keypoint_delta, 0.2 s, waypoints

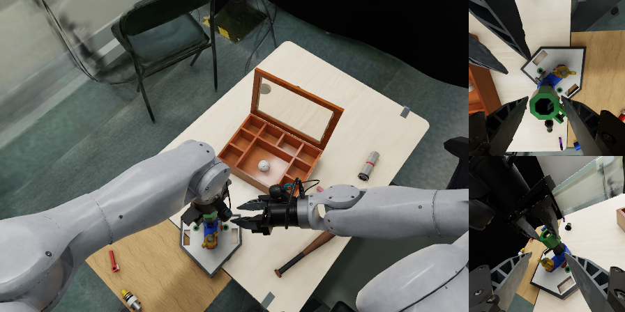R 9 774 253, -93 36 9, 29 56 78, 53. L -65 790 267, 2 100 2, -68 3 -73, 56. Camera 902, 0 88 47, 100 0 0

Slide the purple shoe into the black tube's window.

R500500500501502504499498497 L499486500497499497503499503
